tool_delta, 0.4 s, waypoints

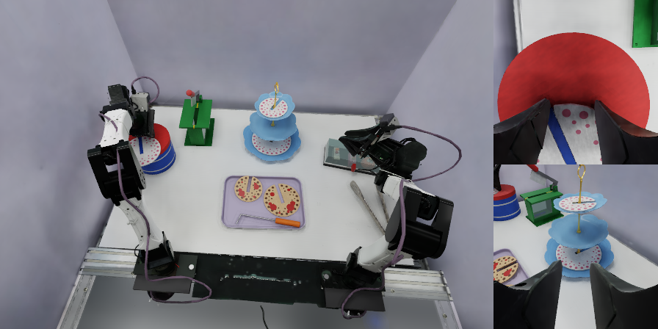R 334 647 561, -75 -12 65, 66 0 75, 31. L -385 773 674, 3 80 59, 100 1 -6, 50. Camera 921, 1 83 56, 100 -1 0

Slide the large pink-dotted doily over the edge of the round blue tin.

R500499500500500499501 L523499499499500500499
